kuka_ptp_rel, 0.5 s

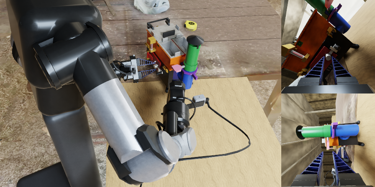R joints -18 -58 54 -91 -19 -44 25, 363 -94 179, 57 82 4, -1 6 -100, 33. L joints 17 2 -21 -87 4 -28 151, 376 84 86, 96 -28 0, -17 -59 -79, 27. Camera -108 -718 895, 32 61 -73, 89 -46 0

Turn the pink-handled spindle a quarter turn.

R: PTP_REL {A1 -2.15, A2 2.09, A3 0.34, A4 0.50, A5 0.09, A6 2.41, A7 0.31}
R: GRIP(32.0)
L: PTP_REL {A1 6.87, A2 1.20, A3 -0.61, A4 -3.13, A5 -4.33, A6 -3.38, A7 -3.27}
L: GRIP(25.8)
